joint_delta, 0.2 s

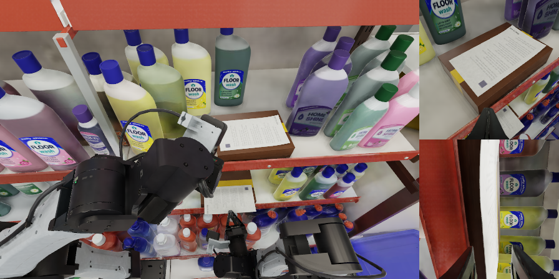R joints 90 115 32 34 79 -41, 166 -17 57, 98 13 -15, 15 0 99, 29. L joints -77 74 111 -70 -39 -23, 164 60 469, 76 -49 -43, -54 -84 0, 0. Camera -86 77 821, 62 -3 -78, -3 -100 2

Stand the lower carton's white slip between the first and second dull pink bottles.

R469525529477502508501 L500500500500500500501
